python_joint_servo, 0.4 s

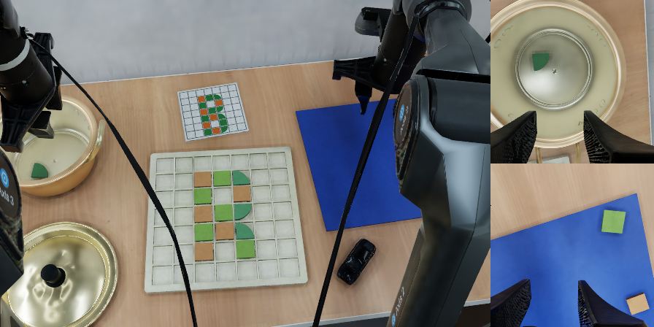R joints -18 118 -91 -1 67 3, 398 -262 68, 3 -2 -100, -30 -96 1, 44. L joints 7 109 -88 0 68 -71, 396 220 116, 12 2 -99, 98 -18 12, 42. Camera -31 -5 655, 51 -6 -86, -11 -99 0
right.servo_j([-0.309, 2.058, -1.589, -0.017, 1.170, 0.057])
right.gripper.move(0.044)
left.servo_j([0.122, 1.901, -1.532, 0.006, 1.183, -1.242])
left.gripper.move(0.042)

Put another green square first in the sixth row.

right.servo_j([-0.398, 2.162, -1.751, -0.014, 1.182, -0.009])
right.gripper.move(0.045)
